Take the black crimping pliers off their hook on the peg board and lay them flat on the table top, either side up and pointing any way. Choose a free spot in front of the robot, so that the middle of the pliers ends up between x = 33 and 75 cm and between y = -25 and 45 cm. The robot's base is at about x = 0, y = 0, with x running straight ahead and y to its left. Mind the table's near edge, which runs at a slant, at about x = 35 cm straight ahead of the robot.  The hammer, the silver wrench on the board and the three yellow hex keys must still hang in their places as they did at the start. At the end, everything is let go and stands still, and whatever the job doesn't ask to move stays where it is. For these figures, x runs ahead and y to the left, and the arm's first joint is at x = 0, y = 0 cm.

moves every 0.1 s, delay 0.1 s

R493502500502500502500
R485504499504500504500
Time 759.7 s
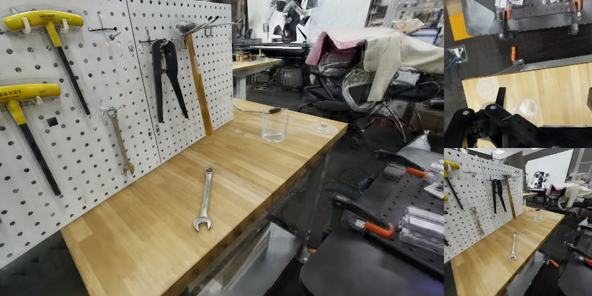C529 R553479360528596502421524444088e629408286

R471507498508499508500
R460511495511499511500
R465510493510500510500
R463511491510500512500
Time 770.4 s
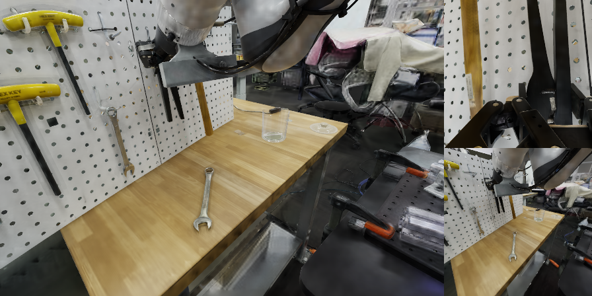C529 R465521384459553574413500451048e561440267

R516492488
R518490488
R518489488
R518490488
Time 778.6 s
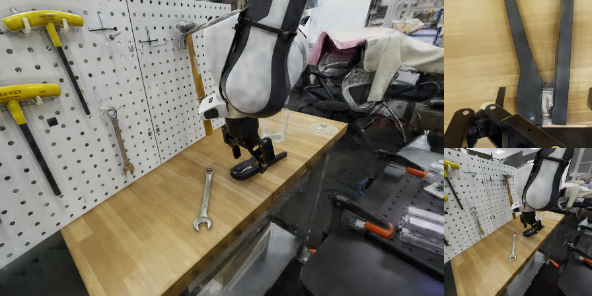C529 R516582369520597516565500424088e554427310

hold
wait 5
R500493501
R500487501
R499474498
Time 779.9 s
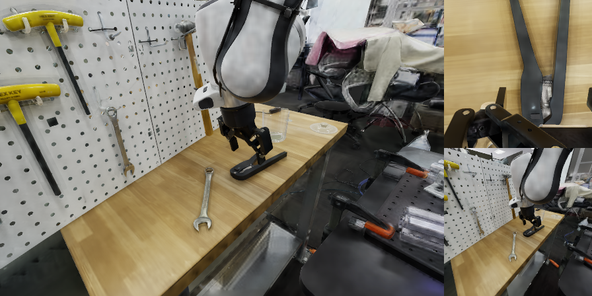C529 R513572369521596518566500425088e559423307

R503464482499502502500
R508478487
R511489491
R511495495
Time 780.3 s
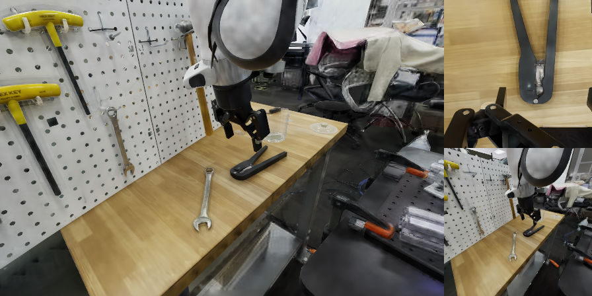C529 R511564365520596518565500424088e566417306

R511497496
R509497497
R509497497
R507496496
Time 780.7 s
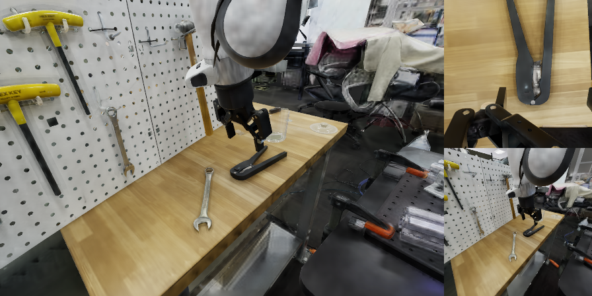C529 R512564365521596518565500424088e567417306

R504496496
R501497497
hold
hold
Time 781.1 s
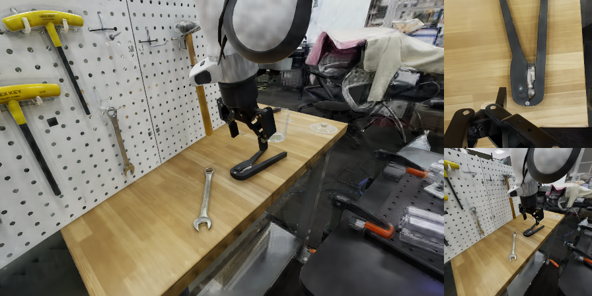C529 R514562364520597516564500423088e569415307

R499502502
R499502503
R499502502
R499502502
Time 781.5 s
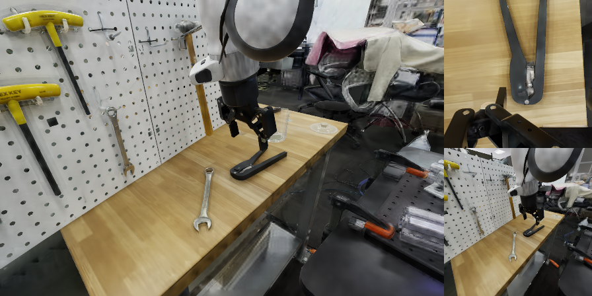C529 R514562364520597517564500424088e570415307

R499502502
R499502502
R499502502
R500502502
R500502502
R499502502
R499502502
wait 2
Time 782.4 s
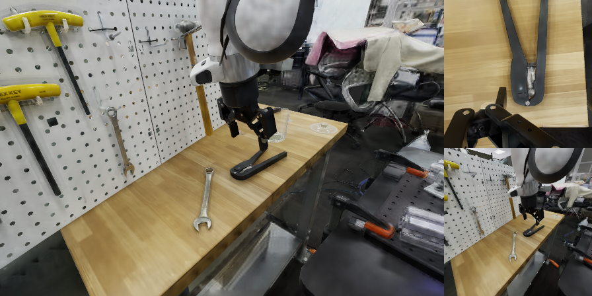C529 R514563364520596517565500424088e569415307

hold
R498499500
R498499500
R498499499
R498499499
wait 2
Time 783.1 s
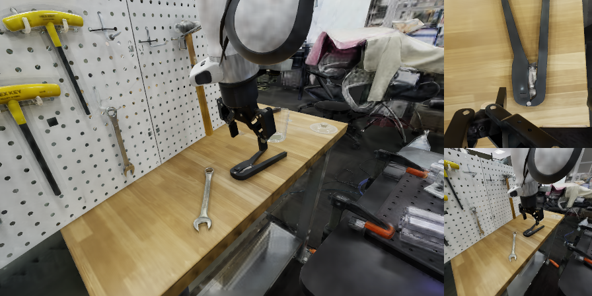C529 R514563364520596518565501424088e569415307

hold
hold
hold
hold
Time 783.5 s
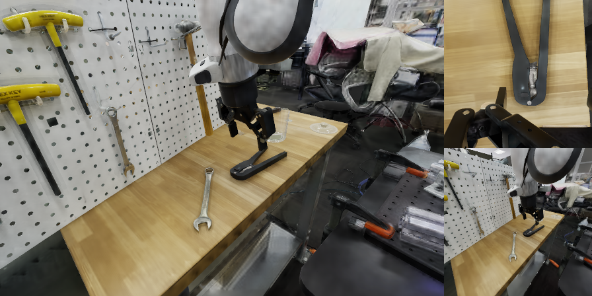C529 R514563364520596518565501424088e569415307

hold
hold
hold
hold
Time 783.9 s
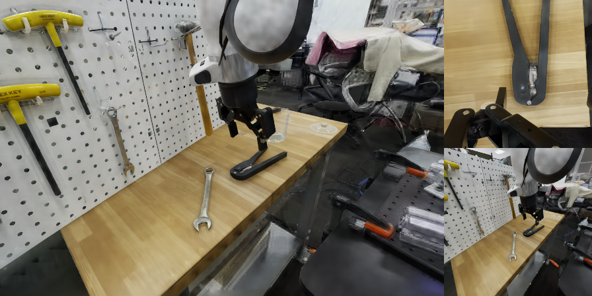C529 R514563364520596518565501424088e569415307

done
